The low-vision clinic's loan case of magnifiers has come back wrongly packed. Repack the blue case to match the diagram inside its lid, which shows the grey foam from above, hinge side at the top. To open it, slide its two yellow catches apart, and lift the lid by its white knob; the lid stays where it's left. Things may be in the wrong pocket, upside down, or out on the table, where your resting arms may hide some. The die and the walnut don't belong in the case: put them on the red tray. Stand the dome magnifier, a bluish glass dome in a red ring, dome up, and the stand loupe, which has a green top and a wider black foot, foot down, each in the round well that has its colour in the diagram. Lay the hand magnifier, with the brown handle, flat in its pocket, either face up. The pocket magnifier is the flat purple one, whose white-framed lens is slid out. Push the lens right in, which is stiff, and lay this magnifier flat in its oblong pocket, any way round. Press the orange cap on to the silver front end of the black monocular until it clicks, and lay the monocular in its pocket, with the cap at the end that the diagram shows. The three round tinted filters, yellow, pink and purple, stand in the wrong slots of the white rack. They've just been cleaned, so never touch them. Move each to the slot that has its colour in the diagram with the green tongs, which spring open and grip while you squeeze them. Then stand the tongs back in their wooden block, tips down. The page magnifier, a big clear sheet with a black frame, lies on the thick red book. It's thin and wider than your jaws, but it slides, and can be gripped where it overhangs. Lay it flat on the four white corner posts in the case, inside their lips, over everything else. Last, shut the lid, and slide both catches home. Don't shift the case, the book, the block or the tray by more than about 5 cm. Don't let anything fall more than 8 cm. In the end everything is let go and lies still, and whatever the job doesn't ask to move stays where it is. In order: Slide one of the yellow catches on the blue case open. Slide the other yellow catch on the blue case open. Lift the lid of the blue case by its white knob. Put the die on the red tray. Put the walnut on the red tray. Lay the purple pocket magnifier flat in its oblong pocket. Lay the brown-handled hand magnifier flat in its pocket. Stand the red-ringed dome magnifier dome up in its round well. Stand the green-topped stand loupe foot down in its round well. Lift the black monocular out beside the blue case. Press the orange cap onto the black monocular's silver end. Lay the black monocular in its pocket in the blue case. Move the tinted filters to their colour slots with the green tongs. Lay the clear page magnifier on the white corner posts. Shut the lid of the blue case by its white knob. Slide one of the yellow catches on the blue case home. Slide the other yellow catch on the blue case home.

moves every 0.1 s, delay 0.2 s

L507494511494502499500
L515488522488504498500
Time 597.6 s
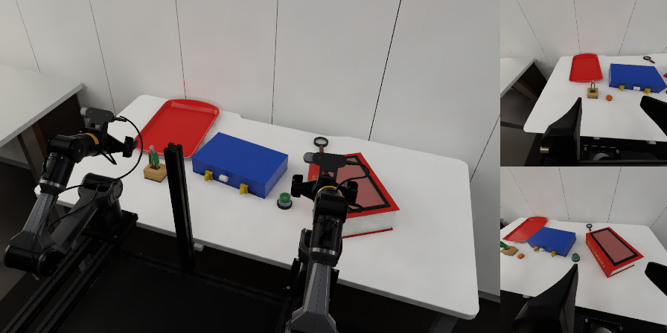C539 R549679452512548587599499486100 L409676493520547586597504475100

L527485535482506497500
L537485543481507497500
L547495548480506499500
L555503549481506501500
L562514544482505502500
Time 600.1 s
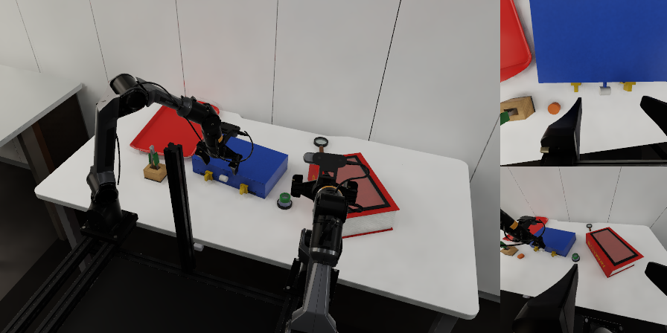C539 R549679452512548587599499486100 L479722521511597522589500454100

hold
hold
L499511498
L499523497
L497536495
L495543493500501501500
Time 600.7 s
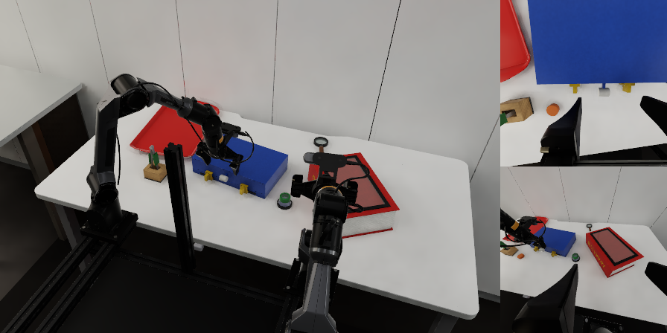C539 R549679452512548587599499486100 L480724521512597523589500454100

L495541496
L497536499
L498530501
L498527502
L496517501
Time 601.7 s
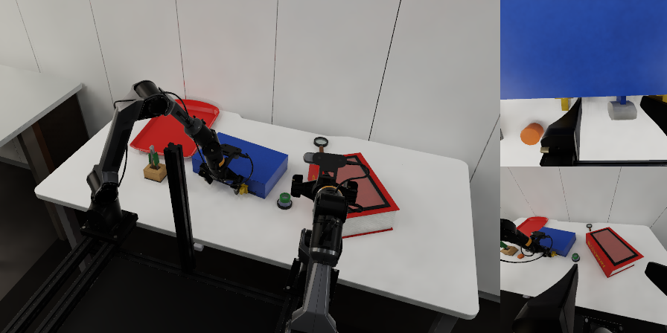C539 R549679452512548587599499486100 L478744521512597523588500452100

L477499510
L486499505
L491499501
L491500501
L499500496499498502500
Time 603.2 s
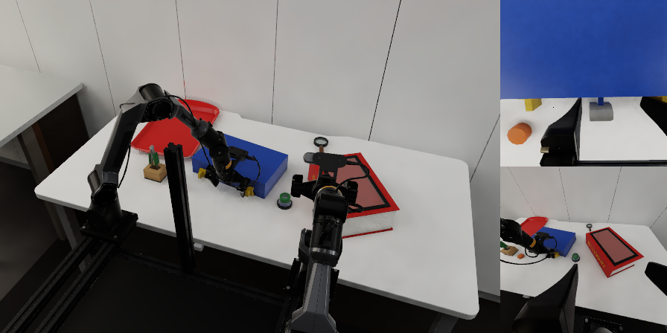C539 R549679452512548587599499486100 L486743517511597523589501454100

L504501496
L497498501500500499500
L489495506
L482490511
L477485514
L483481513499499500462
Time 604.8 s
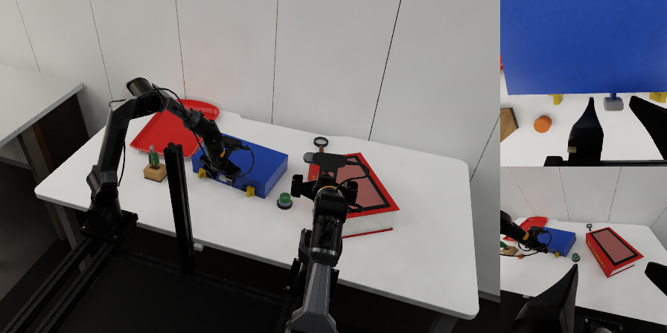C539 R549679452512548587599499486100 L480736522511597522589500454062

hold
hold
hold
L500501501500501500468
L501502502501501499468
L501502502501501499465
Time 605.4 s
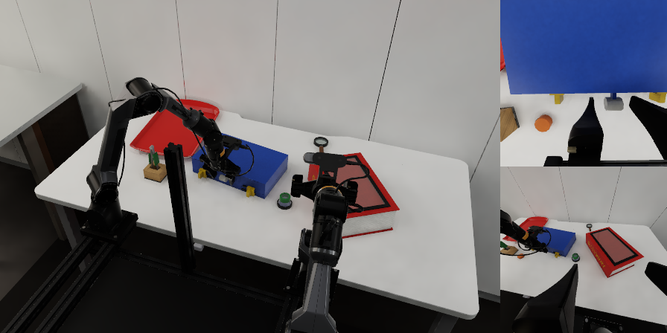C539 R549679452512548587599499486100 L480736522511597522589500454049

L501502502501501499481
L501502501501501500491
L501502501501501500491
L501502501501501499491
L501502501
L501502501
L501502501
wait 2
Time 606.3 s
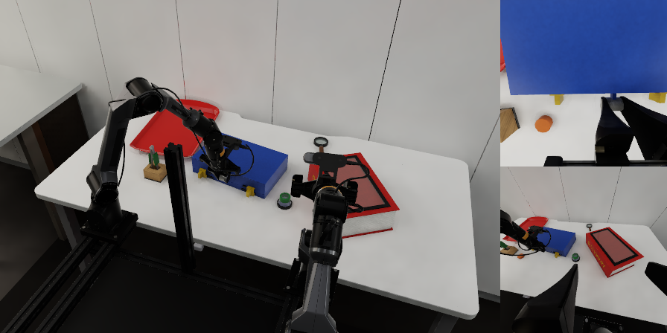C539 R549679452512548587599499486100 L480736522511597522589500453024

hold
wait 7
L501490503
L502479504502500499490
L504467508504500498490
L505456511506500497490
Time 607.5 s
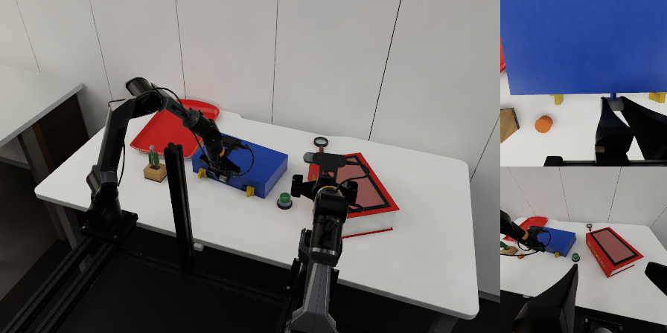C539 R549679452512548587599499486100 L480735522512597523588500453024

L507452515507499496490
L509451518508499496490
L510452521508499496490
L512452524509500495490
L514452528510500494490
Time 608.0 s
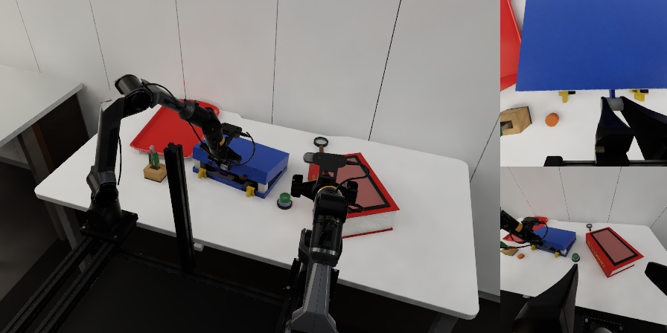C539 R549679452512548587599499486100 L481722526515595529588500453024

L515453531511500494490
L517454534511500494490
L517457536511500493490
L517460536511500494490
L517464536511500494490
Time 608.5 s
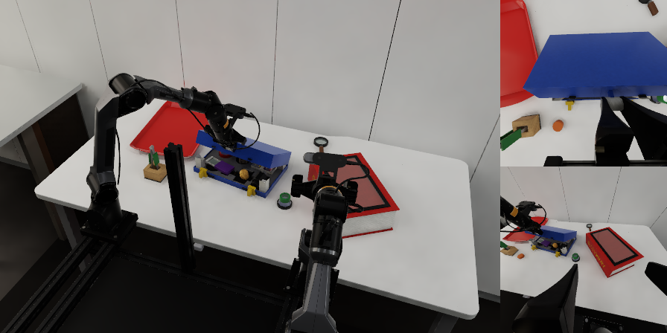C539 R549679452512548587599499486100 L487708535520590539589500454024

L518469537511500494490
L519473537510500494490
L519476538510500494490
L520479539510500494490
L520482539510500494490
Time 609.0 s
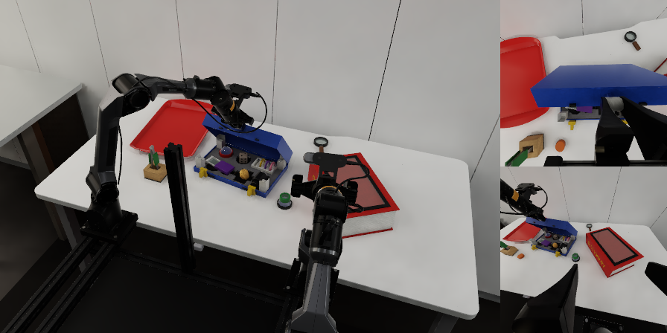C539 R549679452512548587599499486100 L494697548526582551589500454024

L520485539510500494490
L519489538509500494490
L519491537509500494490
L519494537509500494490
L519497537509499494490
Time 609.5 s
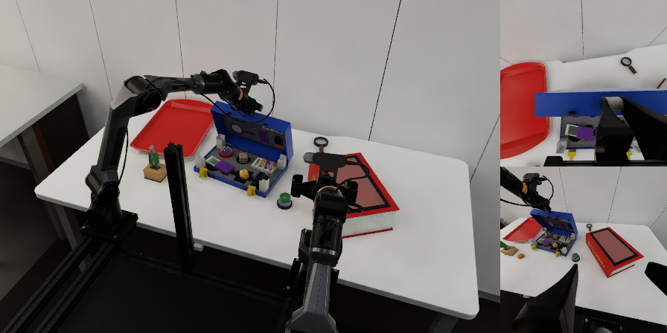C539 R549679452512548587599499486100 L502692563533572561588500453024

L519499537509499494490
L519502537509499494490
L518504534509499495490
L516505532508499495490
L514506528507499495490
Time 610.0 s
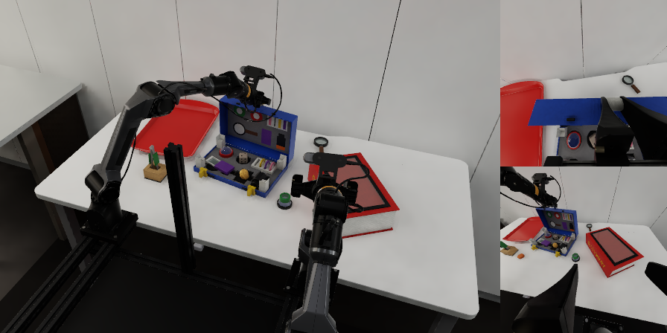C539 R549679452512548587599499486100 L510693578538560570588500453024

L513506525507499496490
L508504516504499497490
L503501508
L500499503500499499529
L499498502500499499529
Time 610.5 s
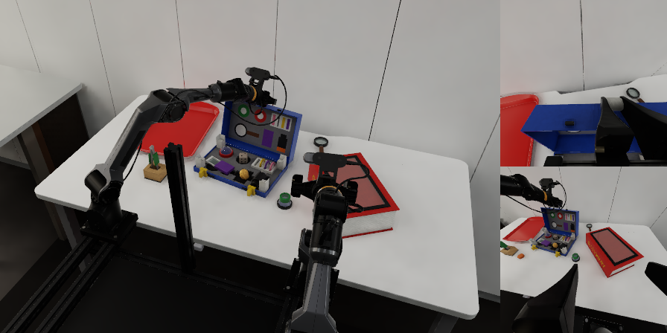C539 R549679452512548587599499486100 L515696587540553575588499453024

L499498502500499500519
L499497501
L495490490
L490485479499500500500
L480479468
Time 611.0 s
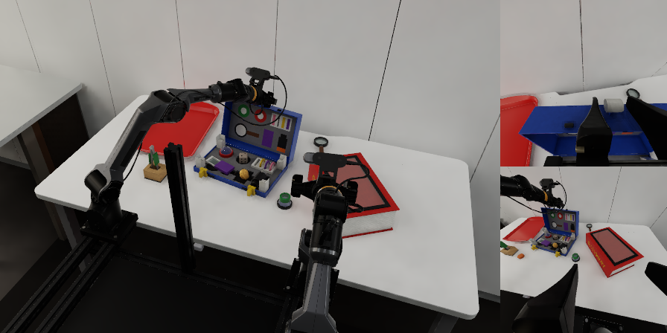C539 R549679452512548587599499486100 L515696587541552575588499453051

L476473460499502500500
L468473453499505501500
L460476450499507502500
L471487439498510502500
L484496429497513503500
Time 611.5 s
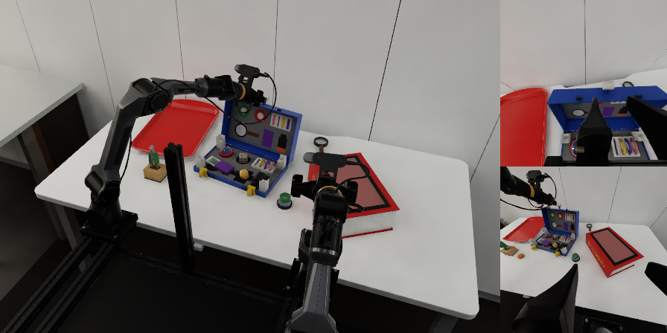C539 R549679452512548587599499486100 L502687572541555573587500451051

L497505422497515503500
L503510420497516504500
L500513421497516504500
L496515423496516504500
L495519425496516504500
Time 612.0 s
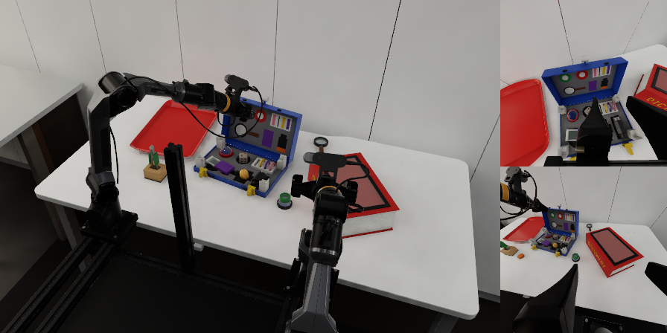C539 R549679452512548587599499486100 L498687542551560561575502434051

L497523426497515504500
L512526436497512503500
L525527447498508503500
L529522465499504502500
L526519478
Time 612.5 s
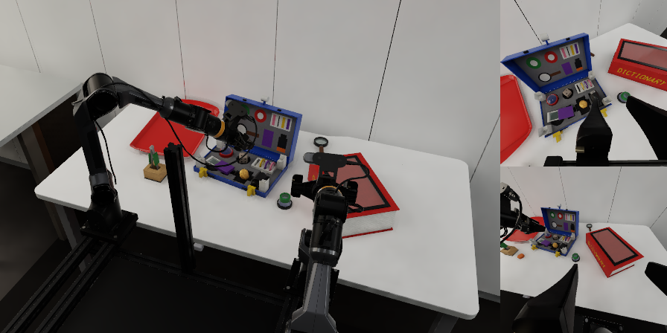C539 R549679452512548587599499486100 L501696514560565547560502420051

L515510492
L506504498
hold
L499500502
L499500502
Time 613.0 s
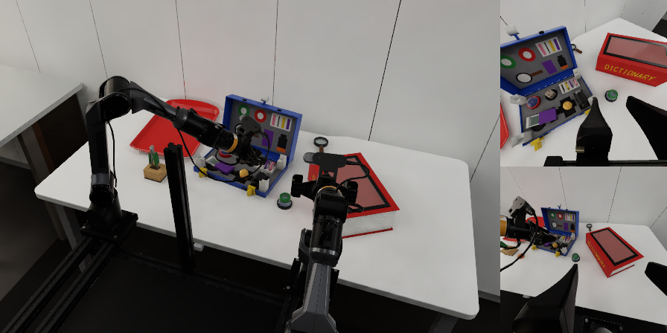C539 R549679452512548587599499486100 L508701508561566545558502419051

hold
hold
hold
hold
hold
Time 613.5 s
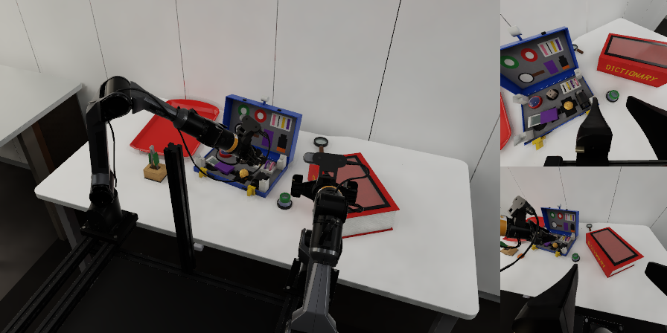C539 R549679452512548587599499486100 L508701509559566546559503420051

hold
L497507512497494500500
L493514524495487501500
L488524542491476502500
L484532556489468503500
L481536563488464503500
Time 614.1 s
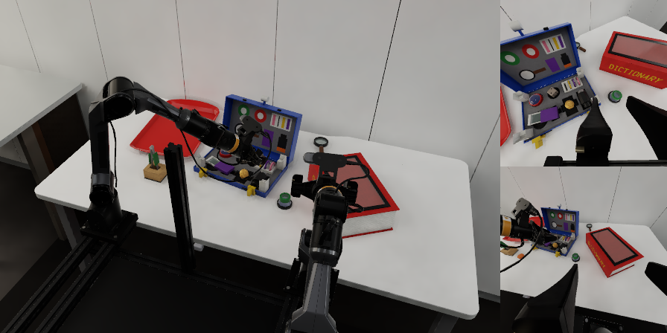C539 R549679452512548587599499486100 L508704514554568550567501426051

L480538564488463503500
L480537563488463503500
L480537563487463503500
L481535559488465503500
L481533555488467504500
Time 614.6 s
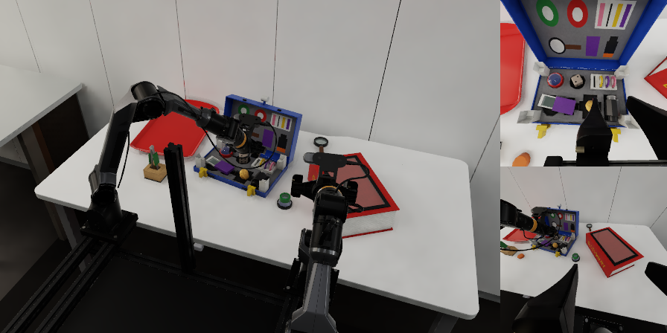C539 R549679452512548587599499486100 L501720539522579558595496469051

L484526543491475503500
L486520532493481503500
L491510518496489502500
L495504508498495501500
L498500502
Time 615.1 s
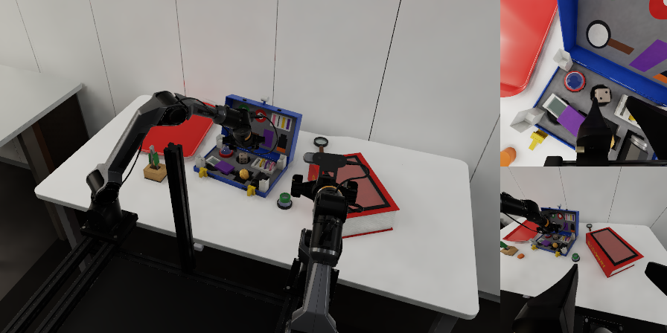C539 R549679452512548587599499486100 L496731557498586551600499505051

L498499502
L498499502
L498499502
L498499502
L499499501
hold
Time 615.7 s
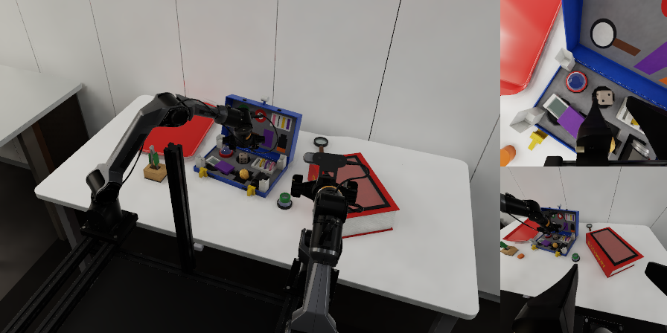C539 R549679452512548587599499486100 L496731557498586551600499506051

L500511503500501500500
L501522505500503500500
L501529507500503500500
L502530507501503500500
L502521505
L502511503
L502504502
